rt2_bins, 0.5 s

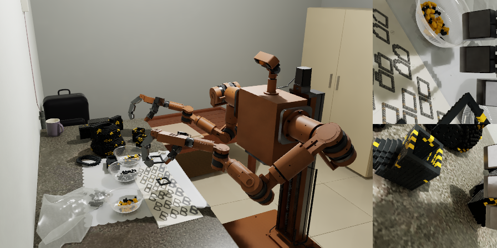R 421 -745 139, 33 38 -86, -33 90 28, 75, tips -131 -44 139, -176 -129 133, -155 -159 128, -130 -185 116. L 527 -128 138, 13 9 -99, 96 25 15, 44, tips -132 58 131, -151 120 119, -113 135 125, -88 160 115. Base. Head -9 43. Camera 1018 1281 868, -38 -86 -34, -91 41 0

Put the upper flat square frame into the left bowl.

0 128 128 128 128 128 128 89 128 128 128 128 128 128 128 128 128 128 128 128 181 119 176 129 92 102 163 128 128 128 128 128 128 128 128 128 128 128 128 128 128 128 128 128
